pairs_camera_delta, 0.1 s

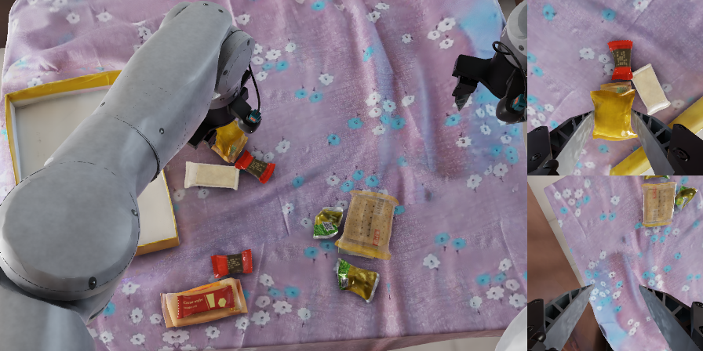R 315 -89 759, 0 38 92, -95 -30 13, 66. L -72 -79 868, 1 28 96, -56 80 -23, 50. Camera 825, 0 -38 -93

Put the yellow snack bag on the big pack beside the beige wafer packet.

R: position x=+0 y=+0 z=+0 grip=-1 | L: position x=+0 y=+4 z=+8 rotation rx=-0.1 ry=+0.1 rz=+0.1 grip=-4
